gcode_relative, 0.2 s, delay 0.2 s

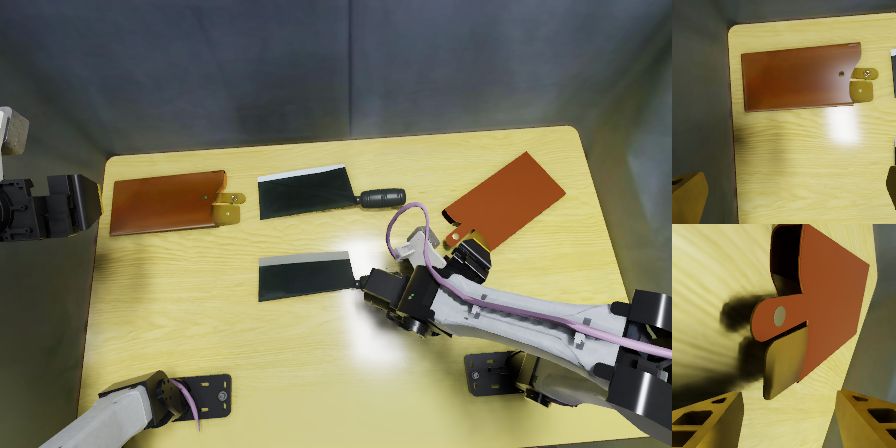R 201 -223 55, 55 -59 -59, 39 -45 81, 48. L 267 351 291, 43 2 -90, -1 -100 -2, 91. Camera 94 17 697, 28 -2 -96, -7 -100 0

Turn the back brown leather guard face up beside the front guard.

T1 G91 G1 X-0.6 Y-0.3 Z-1.0 A-0.4 B-0.1 C0.4 S47.8
T2 G91 G1 X0.6 Y1.1 Z0.4 A0.1 B-0.1 C0.2 S92.2
